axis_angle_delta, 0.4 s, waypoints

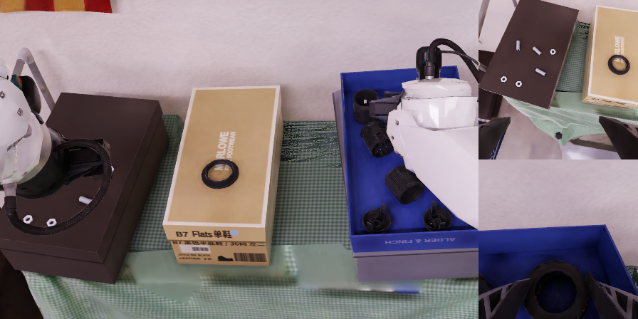R 737 -65 136, 75 0 -66, 0 -100 -1, 55. L 477 354 300, 43 7 -90, 17 -99 0, 88. Camera -2 3 957, 61 18 -78, 11 -98 -14

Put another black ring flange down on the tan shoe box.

right position: 0.2 0.0 3.0; gripper: 4.5
left rotation: -0.21 0.92 -0.34 0.1
